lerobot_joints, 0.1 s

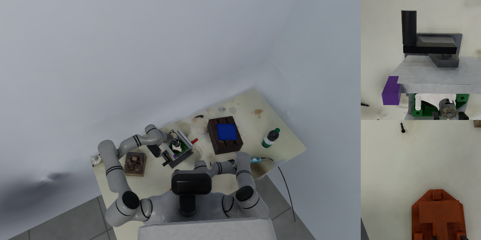R joints 54 108 -139 -115 -127 -91 190, 162 -9 71, -1 21 -98, 100 -4 -2, 40. L joints -66 -82 131 83 106 61 -9, 427 29 155, 29 -36 -89, 80 59 3, 36. Camera -146 48 1287, 54 -4 -84, -4 -100 2
{"right_j1.pos": 53.7, "right_j2.pos": 107.8, "right_j3.pos": -139.4, "right_j4.pos": -115.0, "right_j5.pos": -126.9, "right_j6.pos": -91.1, "right_j7.pos": 189.6, "right_grip.pos": 62, "left_j1.pos": -65.8, "left_j2.pos": -82.4, "left_j3.pos": 131.1, "left_j4.pos": 83.3, "left_j5.pos": 106.5, "left_j6.pos": 61.1, "left_j7.pos": -9.0, "left_grip.pos": 56}

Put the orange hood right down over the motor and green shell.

{"right_j1.pos": 54.4, "right_j2.pos": 111.9, "right_j3.pos": -142.0, "right_j4.pos": -114.2, "right_j5.pos": -130.8, "right_j6.pos": -91.7, "right_j7.pos": 192.2, "right_grip.pos": 62, "left_j1.pos": -67.5, "left_j2.pos": -80.3, "left_j3.pos": 129.6, "left_j4.pos": 84.4, "left_j5.pos": 104.4, "left_j6.pos": 63.4, "left_j7.pos": -9.5, "left_grip.pos": 57}
